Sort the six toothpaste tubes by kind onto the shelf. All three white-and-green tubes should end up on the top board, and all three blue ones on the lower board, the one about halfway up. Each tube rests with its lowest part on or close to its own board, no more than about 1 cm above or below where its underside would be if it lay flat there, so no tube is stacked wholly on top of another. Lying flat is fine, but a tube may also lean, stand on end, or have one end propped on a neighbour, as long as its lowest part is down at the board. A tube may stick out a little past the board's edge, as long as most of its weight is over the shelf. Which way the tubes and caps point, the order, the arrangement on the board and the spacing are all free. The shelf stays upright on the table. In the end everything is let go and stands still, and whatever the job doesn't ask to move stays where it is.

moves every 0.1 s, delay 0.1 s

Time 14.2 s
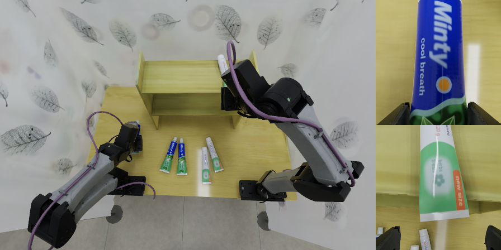C566 R536633331497578562600499505058 L437705319494585552600505503038

R477558464504512506500 L513455463502492504490
R476560466505512507500 L514456471505494503490
R477562466506512508500 L520455484511498501490
R478563466506511508500 L527453496516502499490
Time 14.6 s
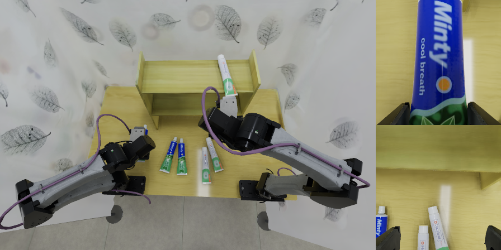C566 R527656316499580561600499503058 L449693308499585553600504495038

R479564466506510508500 L535449508521504497490
R480564466507509509500 L542445515525506495490
R483566467507508507500 L536453516522505496490
R485568467506507505500 L531460513518504496490
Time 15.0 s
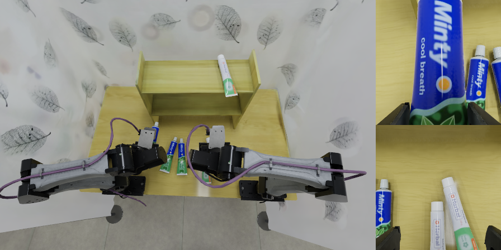C566 R519681300497579562600503501058 L465680308510575565598502482038

R490562471506506503500 L516471511513501497490
R494555474506505502500 L506477510510499498490
R501544480507502498500 L499482509508498499490
R507536485507500494500 L497484509507498500490
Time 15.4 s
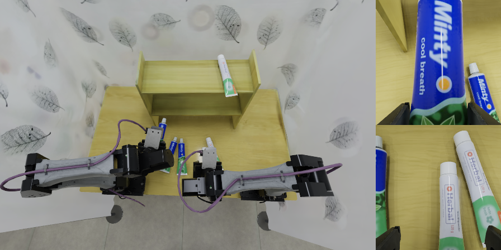C566 R516698291497578562600503501058 L468678309512572568598501481038

R510521494507500494500 L498484508507498500490
R511509501506501496500 L498484508507498500490
R511501505506501497500 L498486507506499500490
R511499506506501496500 L496492504504499501490
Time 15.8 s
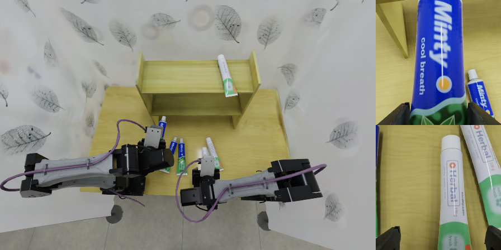C566 R515704288497578563600502501058 L469674311512568572598501483038

R512499506506501496500 L496497502
R513499506506500495500 L497499500
R512500505505500495500
R510499503503500495500
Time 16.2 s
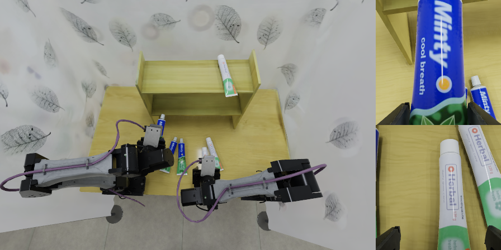C566 R517704289499575566600500501058 L468674311511567573599503483038

R506499501502500497500
R503500500
hold
hold
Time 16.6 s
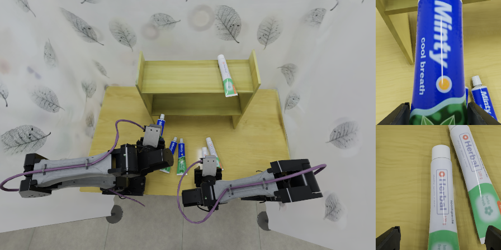C566 R518703289501574567600498501058 L468674311511567573599503483038

hold
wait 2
R490508506501498504492 L518498517500505498490
R481516511503496507492 L535495535500509496490
R481527518504496507495 L540496555501508496490
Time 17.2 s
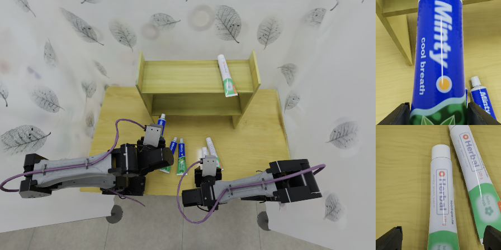C566 R518705290499573568600499502051 L469674315511567573598503483038

R482531523505497506500 L542497565501509496490
R487529523504498505500 L537499566502508496490
R489525521504498504500 L532498565502508495490
R491519516503499504500 L528498557502507494490
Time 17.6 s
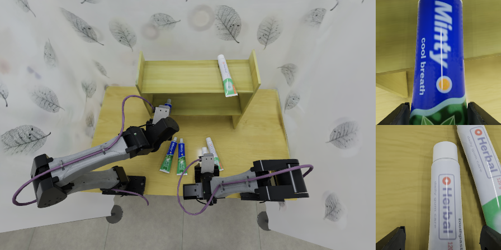C566 R518716296499571570600498503051 L474676335508569572599506484038

R493515513503499503500 L523498551502505494490
R496510509502500502500 L517500539502504495490
R499507508502500501500 L512501531501502495490
R498503506 L511500520501502495490
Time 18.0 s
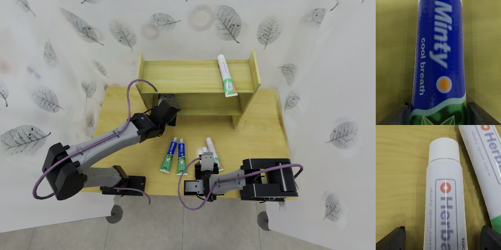C566 R518721299500570572600498502051 L476678348507569572599506484038

R497501504 L511497513501502495490
R496500503 L512496508502503495490
R496500503 L510496507501502495490
R496500503 L510497506501502495490
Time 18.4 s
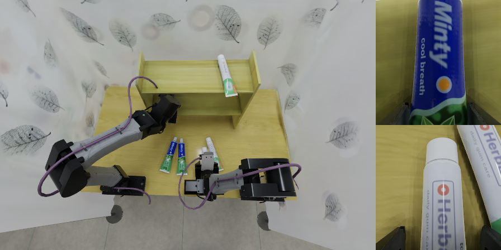C566 R518721299500569572600498502051 L477678349507569572599506484038

R497499503 L510497506501502495490
R497499503 L508498505501502495490
R498500502 L505498504501501496490
L503498503
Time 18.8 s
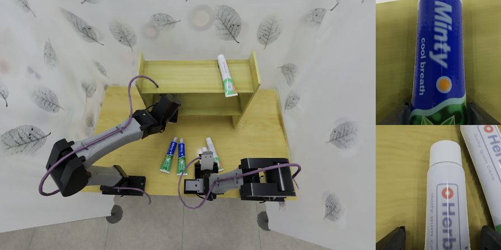C566 R518721300499569572600499503051 L479677351511569572598502483038

hold
hold
hold
L499501499
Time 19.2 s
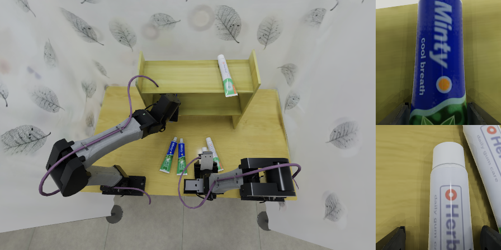C566 R517721300499569572600499503051 L479677351512568572598501482038

L499501499
L499501499
L499501499
L499501499
L499501500
L499501500
R501500500499500499460 L499501500500500501533
R501500500499500499460 L499501500500500501533
R500500499499500500467 L499501499500500501529
R500500499499500500468 L498502499
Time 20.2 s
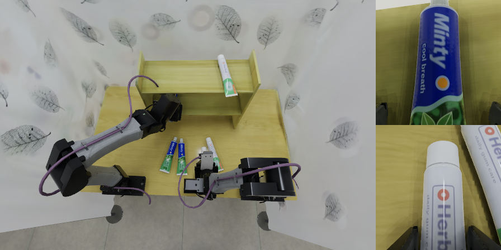C566 R518721300499569572600499502033 L479677351513568573598501482070

R500500499499500500468 L498502499
L498502499
L499502499
R508481500500498493490 L489499479500497503500
R517462501500497487490 L480497459500495505500
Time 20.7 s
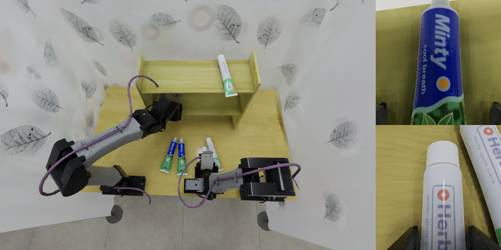C566 R519721300501569572600496503033 L479677351511567573599502483070

R512436507500496488490 L478495440500498502500
R501418513501495492490 L478496430500501498500
R496411517501495495490 L478511436497502496500
R498412517501494494490 L479525443495502496500
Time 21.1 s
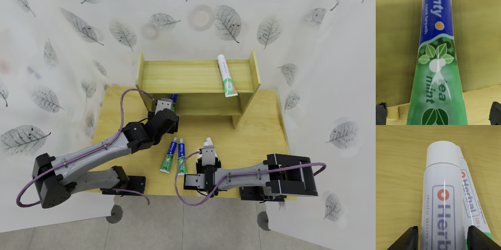C566 R519700304502569573599491506033 L476672332518564575598499478070

R502413516501494494490 L476542451492499499500
R503413517502493495490 L473551455491496500500
R504412516502493496490 L481551455492494500500
R504411516502493497490 L489548454495491500500
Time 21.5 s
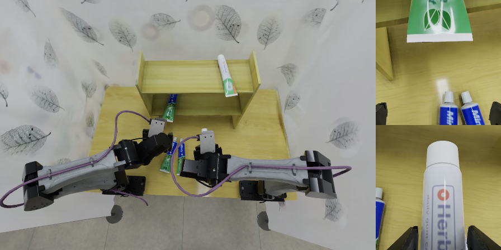C566 R517669310500567574599489510033 L472685314521569569597495476070

R504411516503493499490 L496545454497493500500
R504412515503492500490 L495545456498494501500
R505419513503493501490 L489543464499498506500
R504425512503493503490 L487536470500502508500
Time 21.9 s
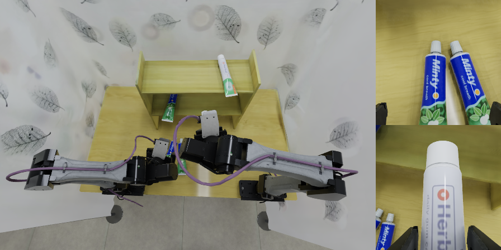C566 R517642316494564576599491515033 L475699299522572566596497472070

R500438511503495505490 L487522485501501506500
R496449510503497507490 L486513495502499505500
R494468506502498506490 L487506502502497503500
R495482502501498505490 L488505503502498503500
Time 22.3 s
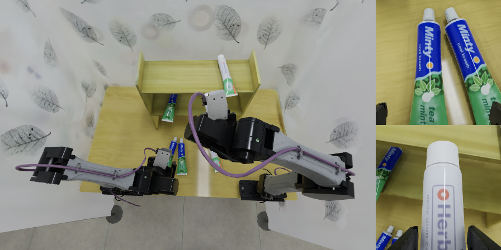C566 R517627319490562578599495516033 L475702296521572565596498471070

R496492500500499504490 L487505503502498504500
R495493500500499504490 L487505502502499504500
R494492501501499505490 L489504502502499504500
R494491501501499506490 L492502501501499503500
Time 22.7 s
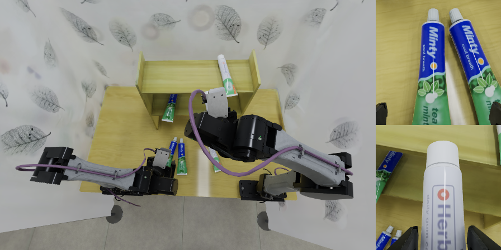C566 R518628319491563577598493517033 L473703296520572567596499472070

R495491501501499506490 L495501501
R495492501501500506490 L497501500
R497494501501500504490
R498496500
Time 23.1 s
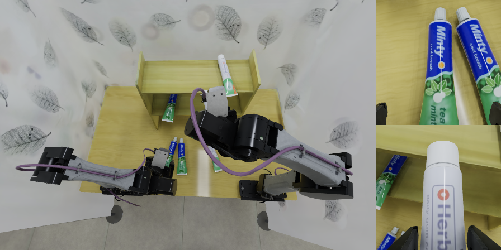C566 R516626319488562578598496518033 L472703296518572567596501473070

R500498500
hold
hold
hold
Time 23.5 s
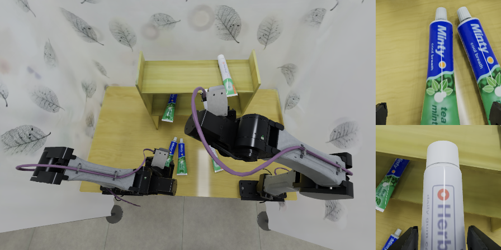C566 R516626319488561578598497518033 L472703296518572567596501473070

R491501517496497499490 L514505505503503494490
R482503534493493498490 L528509510505505488490
R478504558491493497490 L530518517508505488494
R474510570491492496490 L531520522509503487500
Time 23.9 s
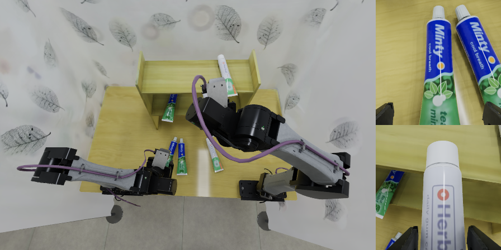C566 R515624329488565575599499517033 L473708298521569569595500470061

R477514573492493497490 L525520522508502489500
R480516571493493498490 L520519521507501490500
R484514560495494499490 L517513516506501492500
R485511554497495501490 L513511513505500494500
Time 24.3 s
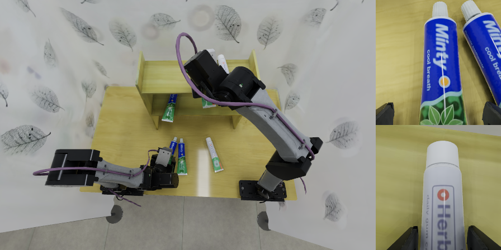C566 R512628355490570571599498516033 L473718304521565573595503470061

R488514537498497500490 L510506509503500496500
R491517526498498500490 L504505508502499498500
R494515513 L504501506
R493510507 L504499504
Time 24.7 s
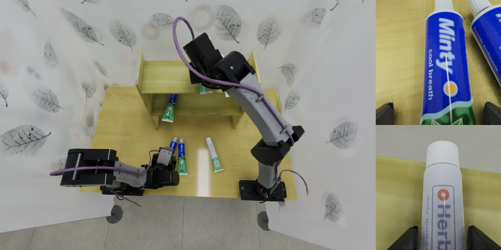C566 R511631364490571570599499516033 L473722306520563575595504470061

R493510505 L506498503501500497500
R493511504 L505497503
R494511504 L505498503
R494511503 L504498503
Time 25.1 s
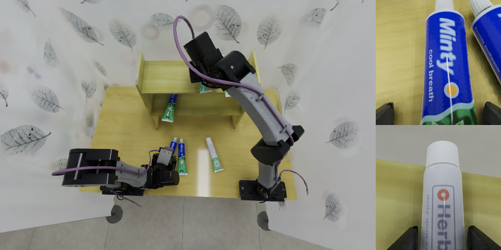C566 R510631365489571570599499517033 L474721306521563575595504470061

R495510503 L504498502
R496508503 L502498501
R498505502 L501499501
R499502501
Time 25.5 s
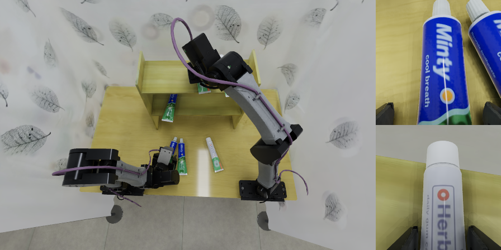C566 R509633365489572569598499518033 L474721307522562575595502470061

hold
hold
hold
R501499500501501500526 L500500500500500500460
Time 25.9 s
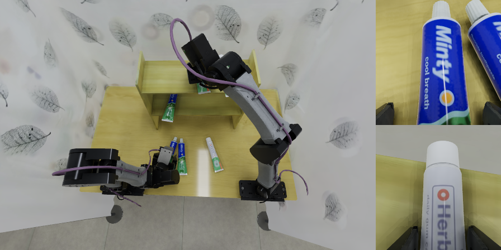C566 R509634366489572569598499518033 L475721307522562575596502470061

R501499500500501500526 L500500500500500500460
R501499500500501500523 L500500500500500500460
R502500498 L500500499500500500465
R502500498 L500500499500500500465
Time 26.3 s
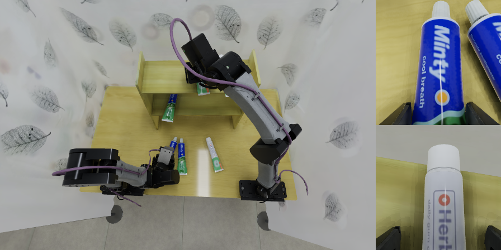C566 R509633366488571569598499518058 L475721307522562575596502470036

R502500498 L500500500500500500465
R502500498
R505490487501501500500 L492493500500500505490
R508481476502502500500 L485485500500500510490
R511477456504501503500 L489474502501499510490
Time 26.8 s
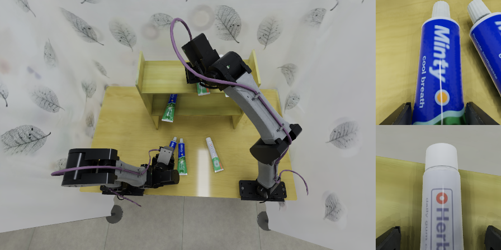C566 R509633364490572569599498517058 L472719307519563575595506470036

R513471438507500506500 L498466504502498506490
R516478427507498507500 L508456507503496505490
R515486432508498509500 L511448510505494505490
R511510446505499508500 L517435512505493504490
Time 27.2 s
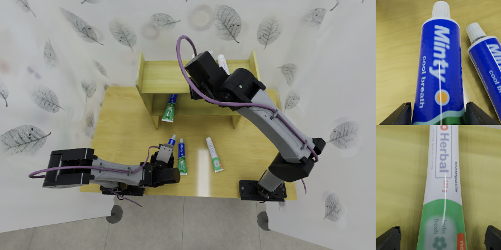C566 R513629343485569571598500521058 L475708308517563576596509472036

R507529458503499506500 L521426513506492502490
R506548469502499505500 L520426512505492500490
R507558475502499506500 L518431511505492499490
R512564481501500506500 L516443510504494497490
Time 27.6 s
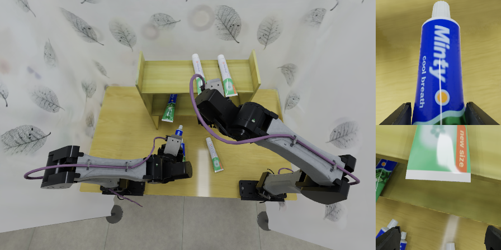C566 R518646329483571568597499525058 L486685311515560579597505478036

R515565486501500507500 L517452509504495496490
R516567491501502508500 L510468507503496497490
R517570493500503508500 L505480505503497498490
R515569491501505508500 L500490504502497499490
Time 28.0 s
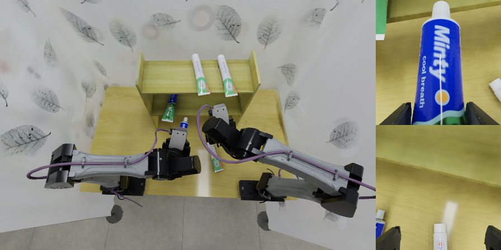C566 R527672323485573567597498523058 L491675312514558580598503480036

R513569488501507507500 L499493504502498499490
R511560479502507506500 L500492504502498498490
R510552473503507505500 L501491504502498497490
R505535465505504504500 L502491503502498497490
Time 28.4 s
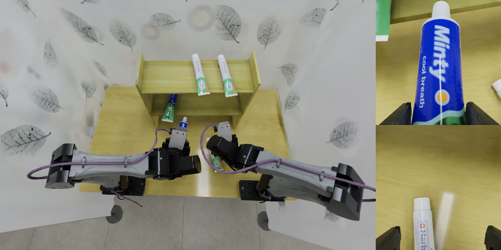C566 R533697314489575565598497519058 L490675312513558580598504481036

R505525460506503504500 L502492502502499498490
R500514461506497503500 L502494502
R500510464504494501500 L501498501
R505506480503497499500
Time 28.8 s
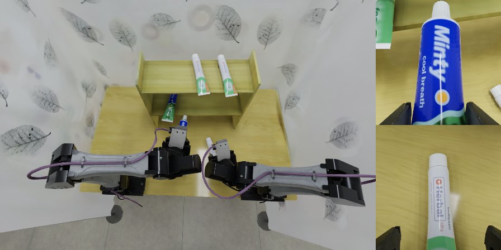C566 R529702300480573566596500528058 L491674313513557581598503482036

R509504493503500498500
R513504501503503497500
R513504502502502497500
R513505502502502496500
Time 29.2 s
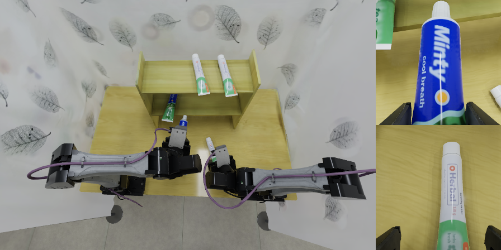C566 R529701299479572566596502528058 L491673313513557581598503482036

R512505502502501496500
R510504501502501497500
R506501501
R503499501
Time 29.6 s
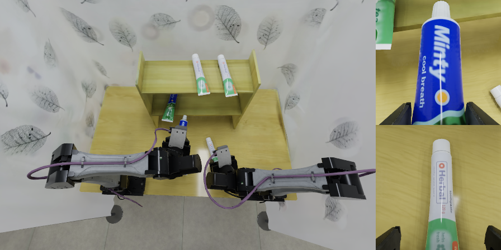C566 R532703299483572568596498527058 L491673313513557581598503482036

hold
hold
hold
hold
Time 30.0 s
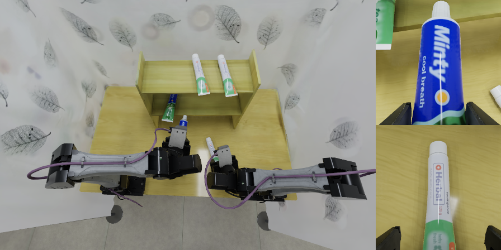C566 R532702300483571568596498526058 L491673313513557581598503482036

hold
R484501509504498507500 L515499518500503499490
R468502518509497514500 L531497536500507498490
R466510524513497515500 L536498557500507497490
R467514528515498515500 L538499564499508497490
R475516526513499512500 L535500566499508497490
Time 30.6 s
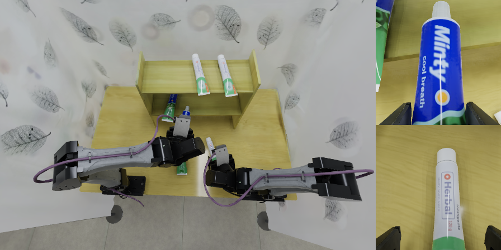C566 R528709304478565573596501528058 L495674330510556582599504485036

R480515523511499510500 L532500565500509497490
R484511518509499508500 L527500556500508496490
R489510514507499505500 L523500549500507496490
R493508509504499503500 L519500536500506496490
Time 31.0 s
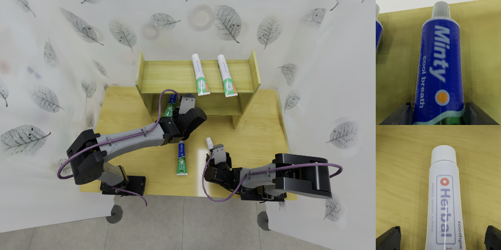C566 R528718309479559578596499527058 L498677351508557582599506486036

R498508506502500500500 L515501527500504496490
R498504504 L513501514499504496490
R497501503 L512500505499504496490
R497499503 L512501500499505496490
